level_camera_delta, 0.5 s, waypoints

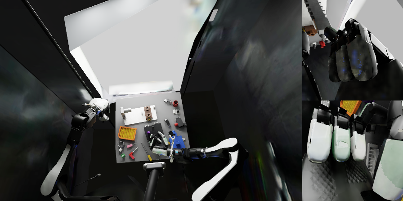R 7 1119 287, -19 74 65, 96 0 27, 25, tips 48 93 69, 52 45 76, 23 78 2, 36 76 -13, 48 75 -28. L -281 991 377, 60 80 -9, 3 9 100, 26, tips 30 -102 65, 34 -54 70, 9 -85 -1, 27 -83 -16, 40 -82 -29. Camera 1189, -2 90 43, 100 2 0

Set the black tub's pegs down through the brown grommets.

R500501500500500500475t500493498i500507497 L500500500500500500506t500500500i500499500
